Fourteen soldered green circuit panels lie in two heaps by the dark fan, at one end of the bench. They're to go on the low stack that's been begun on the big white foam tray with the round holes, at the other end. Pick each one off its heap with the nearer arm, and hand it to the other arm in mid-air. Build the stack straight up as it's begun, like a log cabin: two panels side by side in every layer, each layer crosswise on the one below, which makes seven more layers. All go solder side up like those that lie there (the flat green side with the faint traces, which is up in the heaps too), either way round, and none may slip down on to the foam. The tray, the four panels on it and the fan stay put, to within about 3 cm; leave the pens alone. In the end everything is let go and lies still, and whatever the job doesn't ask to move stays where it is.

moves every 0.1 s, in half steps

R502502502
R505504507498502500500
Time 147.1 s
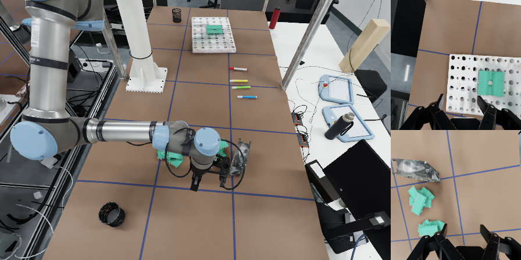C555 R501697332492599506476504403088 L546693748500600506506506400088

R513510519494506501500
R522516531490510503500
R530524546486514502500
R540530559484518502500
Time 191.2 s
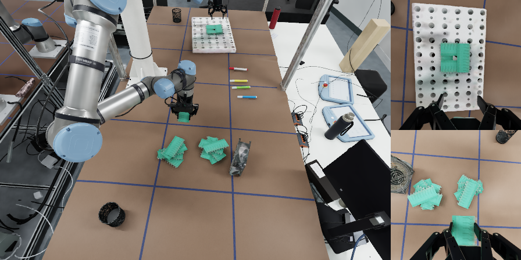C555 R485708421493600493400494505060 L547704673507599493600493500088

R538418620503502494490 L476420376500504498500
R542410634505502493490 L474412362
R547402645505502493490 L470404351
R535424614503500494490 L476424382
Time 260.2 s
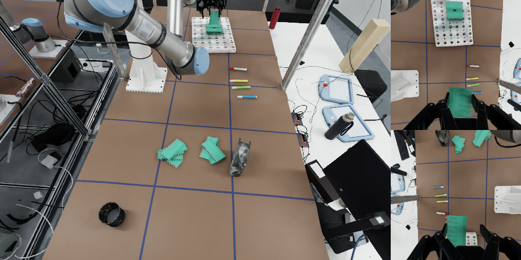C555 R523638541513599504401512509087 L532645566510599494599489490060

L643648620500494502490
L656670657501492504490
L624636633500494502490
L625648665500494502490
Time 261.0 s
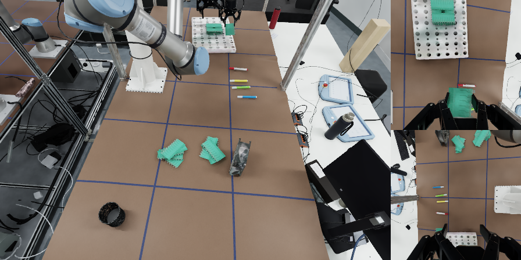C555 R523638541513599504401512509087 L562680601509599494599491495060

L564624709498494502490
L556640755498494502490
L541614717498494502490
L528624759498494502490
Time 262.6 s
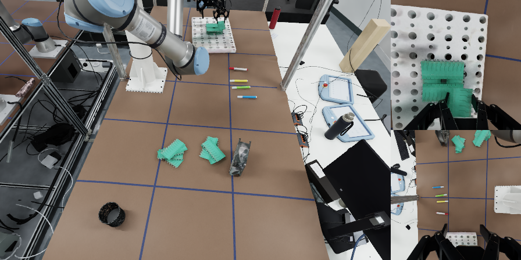C555 R523638541513599504401512509087 L557723698508599491600493503060

L475514554
L486506530
L492502517
L495500511
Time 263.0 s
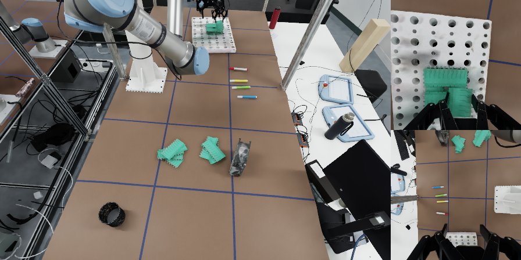C555 R523638541513599504401512509087 L555724703508599491600493503060

L497500508
L499500506
hold
hold
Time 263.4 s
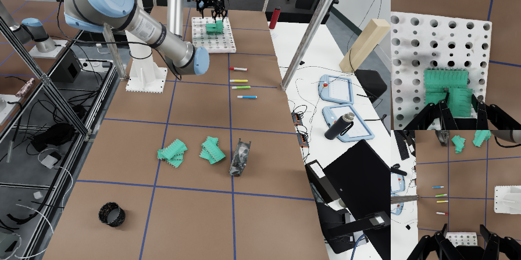C555 R523638541513599504401512509087 L555724704508599491600493504060

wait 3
R500506498
R505524489
R511552476500504502500
R517586457501506504500
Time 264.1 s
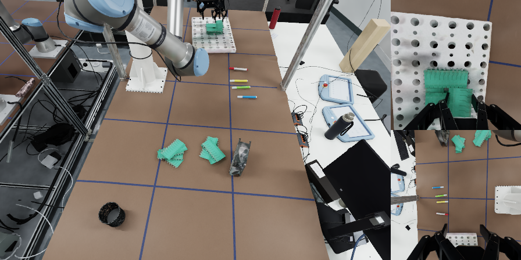C555 R523641540513599503401512509087 L555724704508599491600493504060

R522624437499510504500
R525658412499514506500
R525686386497518506500
R520712358497520508500
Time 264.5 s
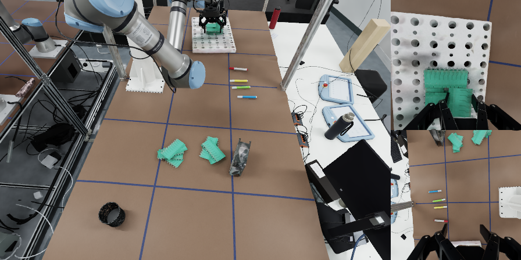C555 R526658531510599502402510514087 L555724704508599491600493504060

R513668383497516506500
R504680360497518508500
R492690336497520508500
R492652364497516506500
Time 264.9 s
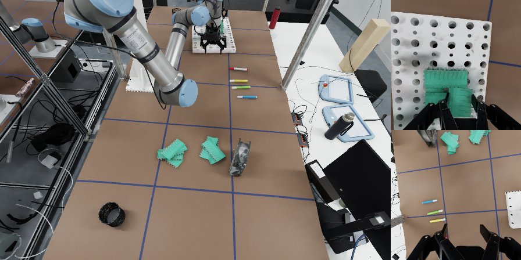C555 R527681514507600500403507522087 L555724704508599491600493504060

R480670333497518506500
R464680303497522508500
R466642337497518506500
R450654305497520508500
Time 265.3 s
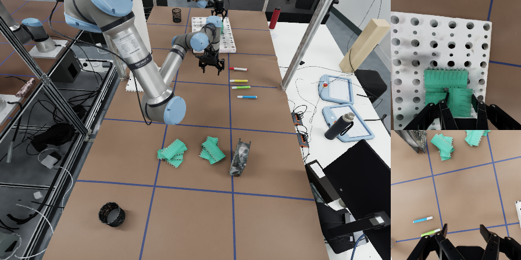C555 R524701494504600498405504529087 L555724704508599491600493504060

R432654277495522509500
R442622318497518506500
R422624288495520507500
R403618267495522509500
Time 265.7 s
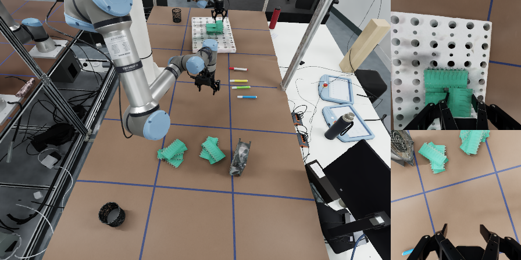C555 R517718470501600496407502537087 L555724704508599491600493504060

R419590311497518506500
R399586287495520507500
R383576273495522507500
R403556319497518506500
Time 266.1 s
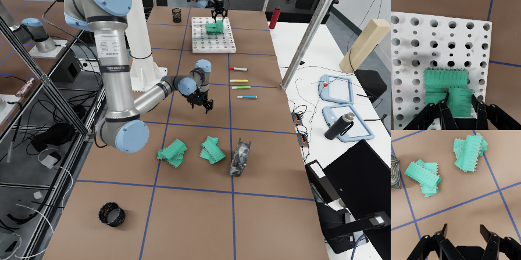C555 R505729444497600494411500545087 L555724704508599491600493504060

R387548303495520507500
R375536299495520507500
R361526286495522507500
R387516333495518505500
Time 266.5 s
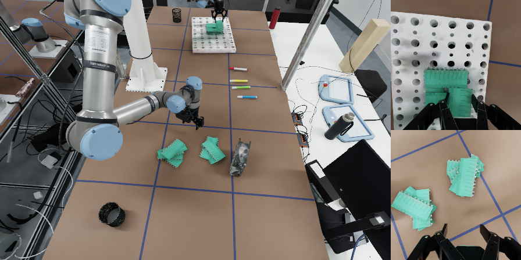C555 R491734420494600493415499552087 L555724704508599491600493504060

R386506338497518504500
R387496349497516504500
R388490355497516504500
R394484369497514504500
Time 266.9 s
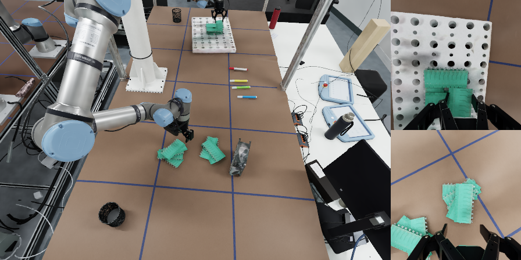C555 R478735401491599491419498558087 L555724704508599491600493504060

R409482391497512504500
R431484420497508504500
R455488449498506502500
R474492471
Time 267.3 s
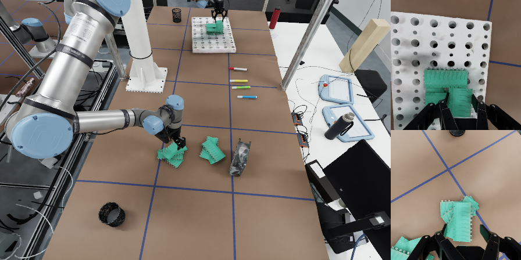C555 R469733390489599490421498561087 L555724704508599491600493504060

R486496486
R493498493
R497498496
hold
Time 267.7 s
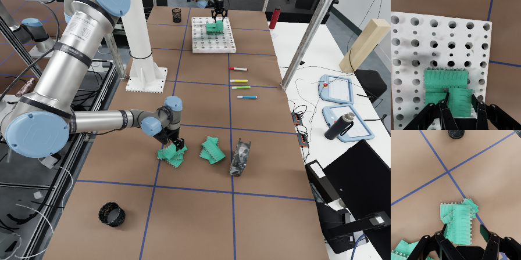C555 R468732389489599490422498562087 L555724704508599491600493504060

hold
hold
hold
R497508496500500500478 L499504510
R493516491500500502478 L498508518498500502490
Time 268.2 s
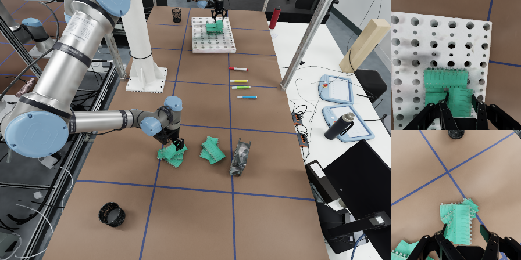C555 R468732389489599491422498562087 L555724704508599491600493504060

R488522485500500502478 L497512527
R485526482 L498512533
R483526480498500502490 L498512533
R486522484 L500510528
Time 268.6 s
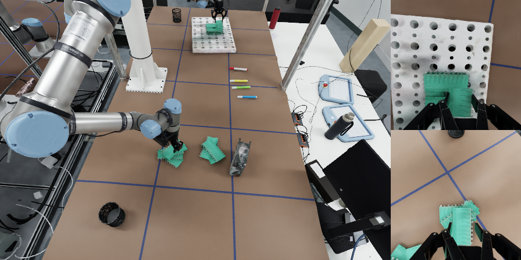C555 R466735387489599491422497562065 L555726707507599490600494504060

R488522485 L499512524
R490522487 L499514522
R492522489 L501516520
R492522489 L500516518
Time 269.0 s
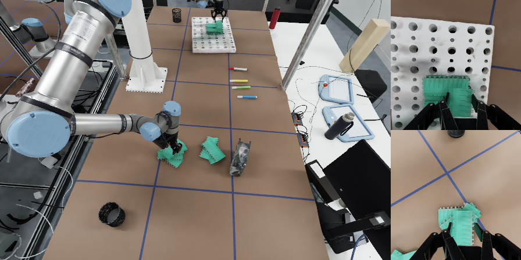C555 R465737386488599490422497562065 L554727710507599490600494504060

R493520491 L500516516
R495520493 L500514514
R495518495 L502512512
R495516495 L501510510
